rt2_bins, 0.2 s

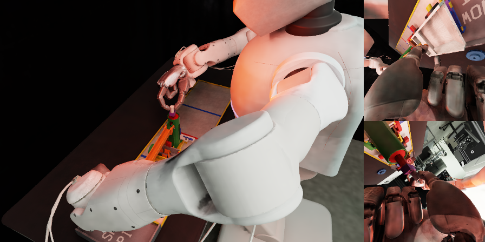R 364 86 218, -34 68 -65, -89 -45 0, 12, tips -48 -82 193, -46 -103 194, -28 -77 96, -8 -81 90, 9 -89 81. L 396 383 151, -19 -38 -90, 98 -8 -18, 28, tips -52 75 195, -52 112 195, -29 79 95, -10 81 91, 9 87 82. Camera 94 682 765, 27 -68 -68, -93 -36 0

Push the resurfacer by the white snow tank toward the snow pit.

0 130 128 128 128 128 128 255 128 128 128 128 128 128 128 128 128 128 128 128 128 128 128 128 128 128 128 128 128 181 128 128 128 128 128 128 128 128 128 128 128 128 128 128 128
